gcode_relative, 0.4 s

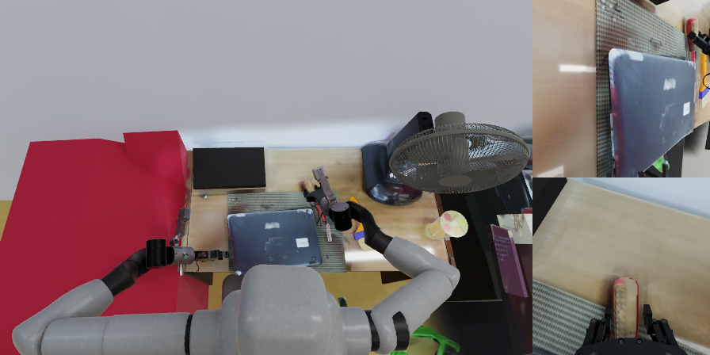R 486 -172 27, 65 23 -73, 34 -94 0, 38. L 224 173 76, 9 -69 -72, 7 -72 70, 31. Camera 50 43 1223, 38 -3 -92, -2 -100 2

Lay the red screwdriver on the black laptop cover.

T1 G91 G1 X0.4 Y-0.7 Z0.4 A-0.2 B0.2 C0.0 S14.9
T2 G91 G1 X0.0 Y0.0 Z0.0 A0.0 B0.0 C0.0 S30.1
